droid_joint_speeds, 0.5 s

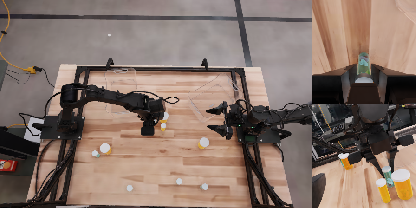R joints 9 0 0 -3 13 19, 0 -217 191, 7 100 -5, 94 -8 -32, 80. L joints 5 115 77 -38 2 5, 35 39 46, 0 -25 -97, 100 0 0, 23. Camera -302 8 1034, 40 1 -92, 2 -100 0

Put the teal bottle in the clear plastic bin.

[0.00, 0.00, 0.00, 0.00, 0.00, 0.00, 0.00, 0.00, -0.13, 0.32, -0.45, 0.00, 0.00, 1.00]
